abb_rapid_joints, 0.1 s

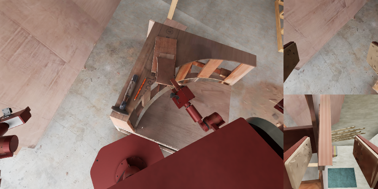R joints 83 -73 -88 -71 -5 -38 -69, 398 -394 29, 99 11 0, 0 0 100, 45. L joints 64 90 -75 -76 9 50 -20, 566 397 -29, 67 0 -74, 1 -100 1, 74. Base. Head -25 68. Camera 170 -36 693, 32 -24 -92, -41 -91 9
T_ROB_R: MoveAbsJ [83.4,-73.5,-87.9,-71.5,-5.4,-37.9,-69.4], vmax, fine, tool0;
T_ROB_R: g_MoveTo 44.8;
T_ROB_L: MoveAbsJ [63.6,90.3,-74.7,-76.5,9.4,50.5,-20.4], vmax, fine, tool0;
T_ROB_L: g_MoveTo 74.0;
Set_base [0.0,0.0,0.0];
Set_head [-24.9,68.0];

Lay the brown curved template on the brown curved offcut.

T_ROB_R: MoveAbsJ [82.8,-73.5,-87.7,-71.5,-5.4,-38.6,-69.5], vmax, fine, tool0;
T_ROB_R: g_MoveTo 44.1;
Set_head [-24.8,68.0];
